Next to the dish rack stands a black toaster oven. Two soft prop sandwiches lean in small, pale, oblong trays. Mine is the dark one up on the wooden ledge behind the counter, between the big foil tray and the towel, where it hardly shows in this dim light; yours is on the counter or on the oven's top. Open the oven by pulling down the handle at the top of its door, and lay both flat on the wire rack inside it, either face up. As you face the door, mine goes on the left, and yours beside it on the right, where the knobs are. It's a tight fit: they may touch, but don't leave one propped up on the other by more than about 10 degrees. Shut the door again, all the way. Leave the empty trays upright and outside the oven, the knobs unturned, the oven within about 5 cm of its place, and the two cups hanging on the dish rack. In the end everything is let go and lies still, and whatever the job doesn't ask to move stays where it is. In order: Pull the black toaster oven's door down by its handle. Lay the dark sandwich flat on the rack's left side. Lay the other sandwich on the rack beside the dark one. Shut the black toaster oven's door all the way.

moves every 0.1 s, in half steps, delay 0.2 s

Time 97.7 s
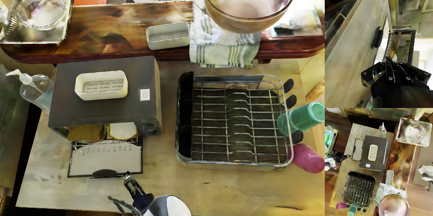C565 R453692282446545571474411537000e469566173

R508504493
R509502495
R508502498
hold
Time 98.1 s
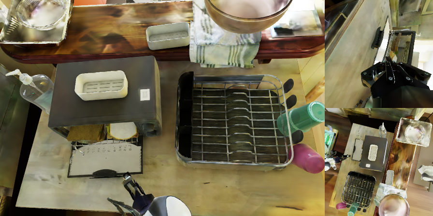C565 R453693282446546570472411536000e470566173

hold
hold
hold
hold
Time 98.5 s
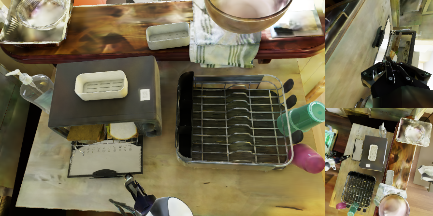C565 R454693281446546571472411536000e470566173

hold
hold
hold
hold
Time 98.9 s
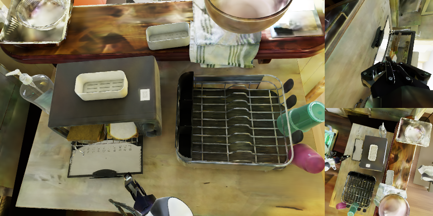C565 R454692281445545571472411535000e470566173

R501526479492490494500
R503548457486480488500
R504554453483478487500
R503568459482484491500
R502580468485490492500
